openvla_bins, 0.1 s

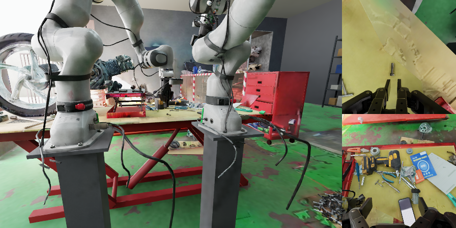R 189 -390 1048, -12 77 63, 98 -3 22, 90. L -30 -56 1043, 0 98 21, -58 17 -79, 17. Camera 233, 0 -98 -22

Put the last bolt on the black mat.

128 128 128 128 128 128 255 129 130 129 128 130 128 50
